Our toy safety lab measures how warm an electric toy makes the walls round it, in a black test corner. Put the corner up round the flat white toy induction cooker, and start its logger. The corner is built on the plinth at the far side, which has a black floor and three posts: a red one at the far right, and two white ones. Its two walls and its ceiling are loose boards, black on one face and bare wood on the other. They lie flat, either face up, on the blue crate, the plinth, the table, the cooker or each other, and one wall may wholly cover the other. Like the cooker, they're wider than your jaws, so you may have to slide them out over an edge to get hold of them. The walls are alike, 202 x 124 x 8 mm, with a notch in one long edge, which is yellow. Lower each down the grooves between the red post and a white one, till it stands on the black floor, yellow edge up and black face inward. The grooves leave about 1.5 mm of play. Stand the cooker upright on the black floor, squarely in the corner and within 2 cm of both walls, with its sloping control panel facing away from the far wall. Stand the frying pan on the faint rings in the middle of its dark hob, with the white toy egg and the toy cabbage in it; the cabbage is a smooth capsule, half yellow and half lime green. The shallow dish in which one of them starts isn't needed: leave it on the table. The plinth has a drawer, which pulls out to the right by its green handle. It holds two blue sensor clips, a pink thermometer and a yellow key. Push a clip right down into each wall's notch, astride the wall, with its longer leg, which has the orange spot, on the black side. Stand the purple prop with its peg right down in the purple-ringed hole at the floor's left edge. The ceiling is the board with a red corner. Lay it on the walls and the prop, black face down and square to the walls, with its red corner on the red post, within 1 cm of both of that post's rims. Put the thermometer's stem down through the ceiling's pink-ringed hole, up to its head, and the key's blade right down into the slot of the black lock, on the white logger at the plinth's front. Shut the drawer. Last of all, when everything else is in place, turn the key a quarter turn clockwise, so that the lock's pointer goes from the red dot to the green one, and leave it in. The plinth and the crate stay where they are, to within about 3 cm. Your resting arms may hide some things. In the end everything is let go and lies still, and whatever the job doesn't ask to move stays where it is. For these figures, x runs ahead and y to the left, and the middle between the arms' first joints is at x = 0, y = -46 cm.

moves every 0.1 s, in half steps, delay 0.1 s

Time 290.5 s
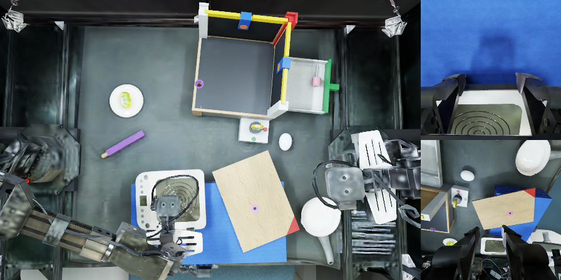C586 R565643242469595494514499401032 L482690203499600504400500497063

hold
L501474494
L501446485
L495422497500514502500
L486410510501530506500
L481426523500540508500
